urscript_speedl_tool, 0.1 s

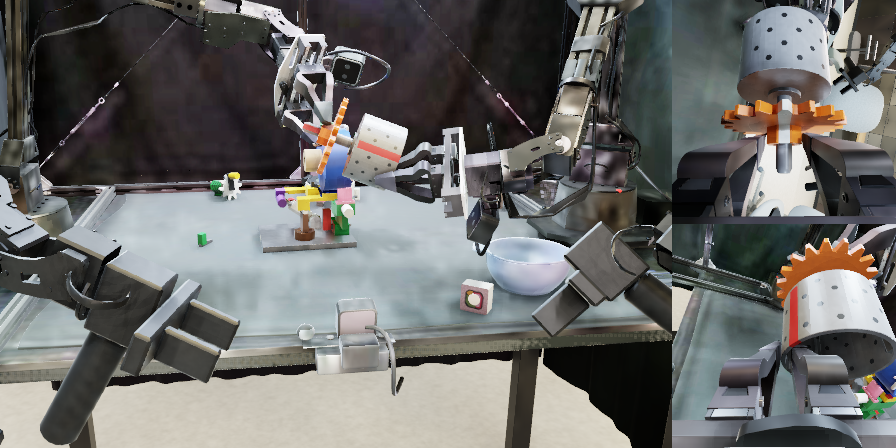R 70 195 826, -96 19 22, 14 -37 92, 4. L -20 141 874, 39 59 -70, 28 -80 -52, 30. Camera 369, 0 30 95, 100 0 0

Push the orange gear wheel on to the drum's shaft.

speedl(in_tool([0.000, 0.000, 0.000, 0.00, 0.00, 0.00]), a=5) # right
rq_move(255) # right
speedl(in_tool([-0.033, 0.001, -0.022, 0.00, 0.00, 0.00]), a=5) # left
rq_move(255) # left
